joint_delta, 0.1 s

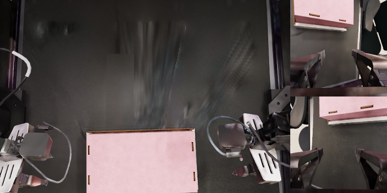R joints 4 -26 52 35 47 -14, -106 -213 141, -45 32 -83, 88 3 -47, 55. L joints -14 -38 60 -27 41 -8, -123 251 141, -43 -36 -83, -88 -3 47, 54. Camera -10 5 717, 12 0 -99, 0 -100 0

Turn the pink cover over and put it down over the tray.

done
